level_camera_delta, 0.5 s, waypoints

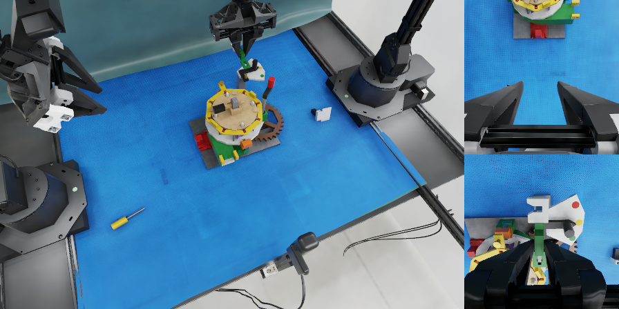R 34 468 542, 0 100 0, 94 0 35, 9. L -216 348 283, 52 82 25, 37 5 -93, 37. Camera 646, 2 89 46, 100 -2 0

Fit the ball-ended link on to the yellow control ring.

R503528498500500496491 L500500500500500500501
